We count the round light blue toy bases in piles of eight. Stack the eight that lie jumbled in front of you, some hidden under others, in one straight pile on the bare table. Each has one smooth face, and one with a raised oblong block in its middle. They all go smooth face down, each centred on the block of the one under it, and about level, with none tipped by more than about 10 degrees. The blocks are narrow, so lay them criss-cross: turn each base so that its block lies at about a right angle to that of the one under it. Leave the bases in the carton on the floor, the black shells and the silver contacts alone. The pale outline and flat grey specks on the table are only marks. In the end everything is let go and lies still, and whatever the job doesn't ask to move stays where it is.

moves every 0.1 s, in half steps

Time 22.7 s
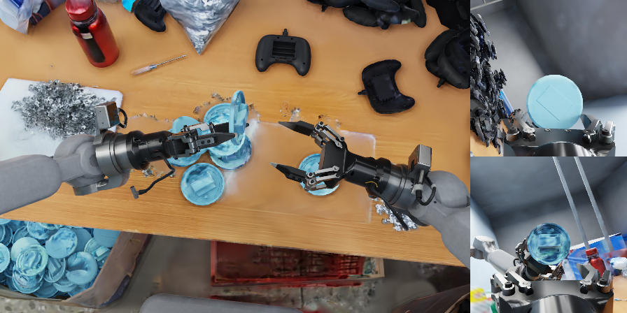C572 R518727328405481527520531593087e624687245 L507718330595469509477416451083e373693282

R496496503 L512494488
R503498504
hold
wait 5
R478494504
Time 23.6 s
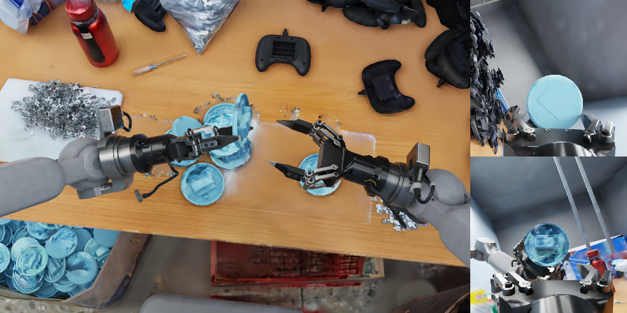C572 R518727329406480526519531593087e624688246 L508718329594468509476416451083e373694282

R459488510498500498500
R466488502
R472490501
R470492505
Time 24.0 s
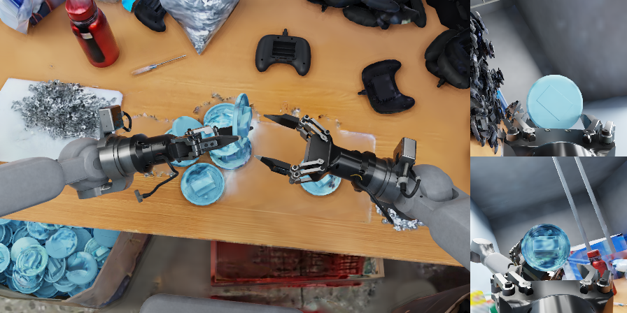C572 R511725331406481527520532593087e623687249 L508718329594468509476416451083e373694282

R468488502e498510509
R482492501e502514500
R488496500
R489496504 Le505490505
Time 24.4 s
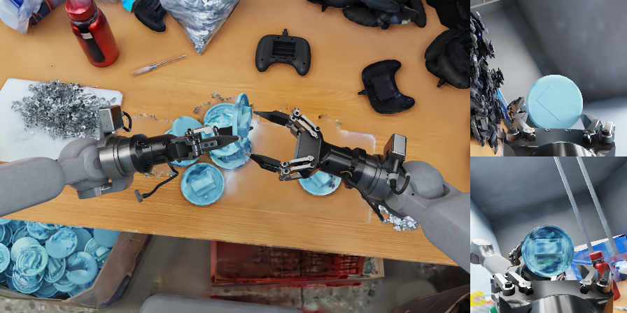C572 R508724332406481527520532593087e622688250 L508718329594468509476416451083e373694282

R484492503 Le505490505
R488494500
R488492502
R489492504
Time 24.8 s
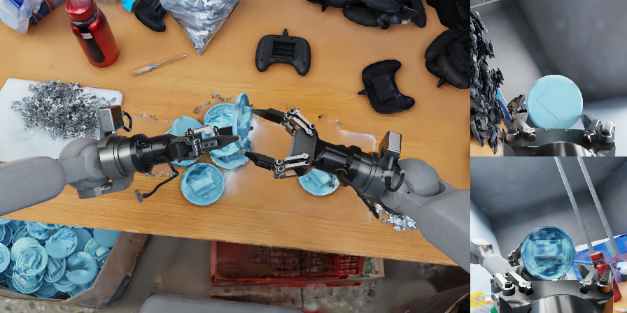C572 R505722332406481527520532593087e622688252 L508718329594468509476416451083e374693283

R488490502e500508500
R492494501e502510498
hold
R500500498498500500494
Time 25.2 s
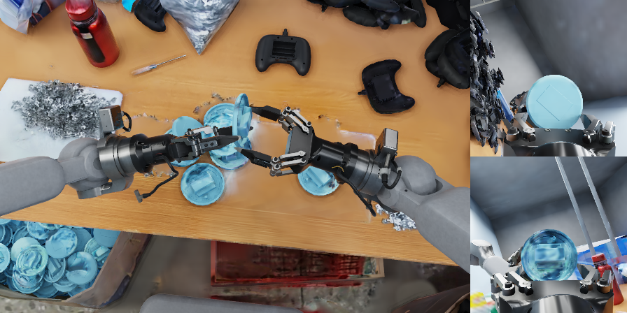C572 R504721333405481526520532593087e622689252 L508718329594468509476416451083e374693283

R500500498498500500494
R500500498500500500488
R500500500500500500494
R500500500500500500488
